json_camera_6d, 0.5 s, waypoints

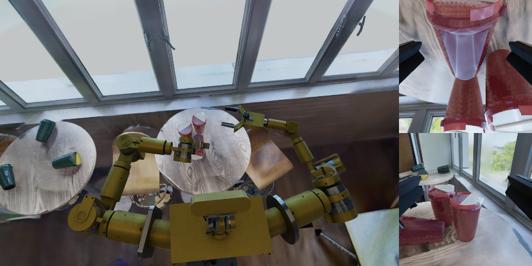R 126 -96 1284, -97 -18 17, 24 -87 44, 91. L -19 76 1351, 10 12 99, -99 -7 11, 90. Camera 1318, -2 -46 -89
{"right": {"position": [0.126, -0.096, 1.284], "rotation": [-0.069, -0.469, -0.881, 0.236, -0.865, 0.442], "gripper": 0.091}, "left": {"position": [-0.019, 0.076, 1.351], "rotation": [-0.084, 0.990, -0.115, -0.992, -0.072, 0.107], "gripper": 0.090}}

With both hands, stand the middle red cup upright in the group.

{"right": {"position": [0.126, -0.096, 1.284], "rotation": [-0.069, -0.469, -0.881, 0.236, -0.865, 0.442], "gripper": 0.091}, "left": {"position": [-0.011, 0.086, 1.419], "rotation": [-0.076, 0.990, -0.118, -0.992, -0.064, 0.104], "gripper": 0.091}}
